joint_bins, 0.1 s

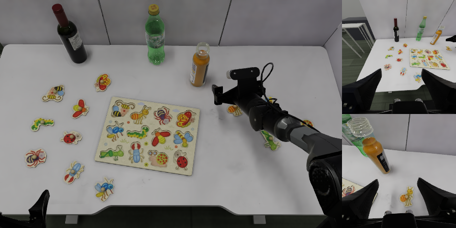R joints 15 109 -55 4 -10 -2, 466 -186 103, 76 21 -61, 23 -97 -6, 98. L joints -7 0 -28 4 63 -2, 109 307 238, 84 -2 -54, -3 -100 -2, 99. Camera 9 -3 847, 44 0 -90, 1 -100 1

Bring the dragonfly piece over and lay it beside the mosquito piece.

124 130 119 114 148 145 147 128 128 128 128 128 128 255
